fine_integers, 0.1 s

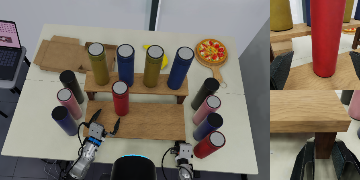R 256 -206 23, 96 0 -29, 0 -100 0, 20. L 303 109 172, 92 -39 2, -39 -92 -1, 81. Camera -10 11 1029, 45 0 -89, 4 -100 2
25622,-20587,2310,-25169,2,-18761,1998,30346,10889,17204,19781,-4174,20243,8097

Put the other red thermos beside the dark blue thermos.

25594,-20570,2310,-25174,30,-18748,0,30820,10114,16989,19722,-4459,19830,8146
